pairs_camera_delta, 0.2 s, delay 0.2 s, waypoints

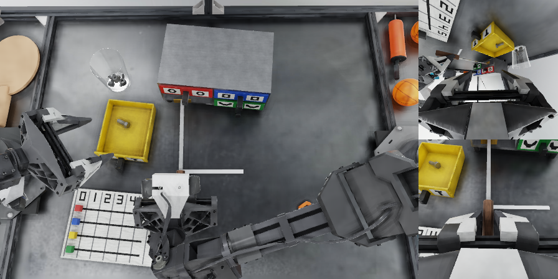R -61 92 640, 0 -48 88, 100 -2 -1, 17. L -217 0 583, 61 -24 75, -58 -78 23, 80. Camera 688, -1 -29 -96

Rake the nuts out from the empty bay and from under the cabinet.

R: position x=-10 y=-67 z=+20 rotation rx=+0.5 ry=+0.9 rz=+2.5 grip=-17 | L: position x=+0 y=+0 z=-1 rotation rx=+0.1 ry=+0.2 rz=-0.2 grip=+1
